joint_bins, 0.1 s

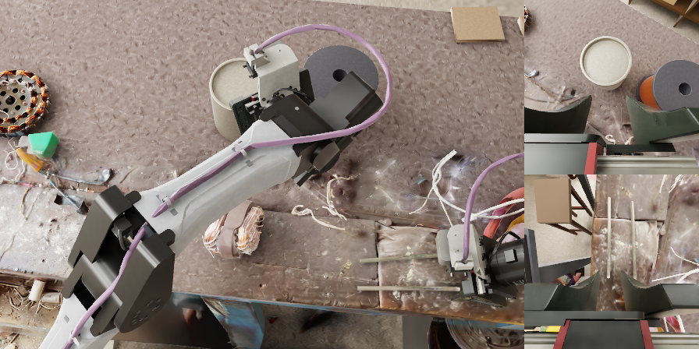R joints -16 91 45 -58 -40 -111, 210 -283 19, -1 67 -74, 100 0 -1, 41. L joints -48 138 125 -56 -55 -65, 442 1 103, 75 39 -54, 47 -88 0, 70. Camera -4 5 845, 43 0 -90, 0 -100 0

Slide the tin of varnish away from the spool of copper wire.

128 128 128 128 128 129 77 128 129 122 135 128 129 206
